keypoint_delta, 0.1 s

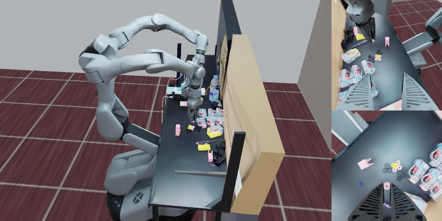R 170 1131 1547, 0 100 0, 72 0 69, 17. L 177 1048 1775, -21 82 -53, -93 0 38, 85. Camera 1239, 0 56 83, 100 0 0

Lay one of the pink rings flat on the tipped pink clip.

R468499496502500504496500498 L500500500496500501504500498
